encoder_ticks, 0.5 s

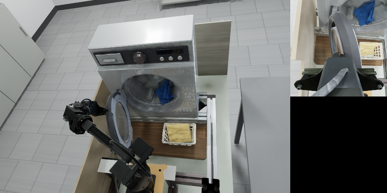R joints 61 -28 30 -35 79 59, 178 133 325, 56 -14 -81, 3 -98 19, 0. Camera -199 -253 927, 57 30 -77, 19 -95 -24
2741,1725,2387,1651,2946,2722,0

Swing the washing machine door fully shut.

2449,1607,2456,1736,2840,2449,0
